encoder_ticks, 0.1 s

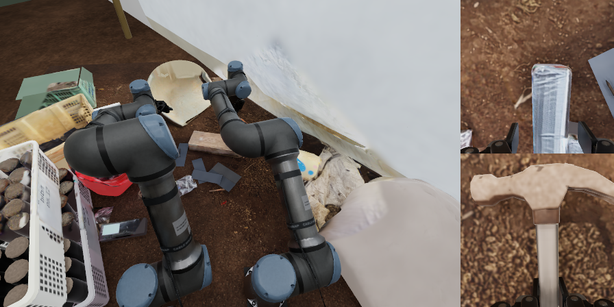R joints -79 -152 -37 -81 90 -21, 872 -151 31, 0 0 -100, 53 -85 0, 20. L joints -74 -121 -87 -62 90 48, 675 250 75, 0 0 -100, -53 -85 0, 63. Camera -106 -62 919, 62 -4 -79, -7 -100 0
1151,316,1626,1128,3072,1811,20,1210,673,1059,1339,3071,2593,63

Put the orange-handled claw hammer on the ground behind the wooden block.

1151,310,1618,1141,3072,1811,0,1209,650,1034,1386,3071,2597,63
